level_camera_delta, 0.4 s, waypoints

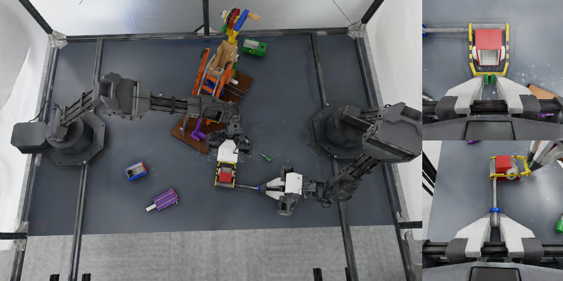R 162 949 130, -87 48 13, 15 1 99, 9. L 43 943 236, -6 89 -45, -99 0 14, 18. Camera 968, -1 95 30, 100 1 0

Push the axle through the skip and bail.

R493499499500500501491 L501499500500500500482
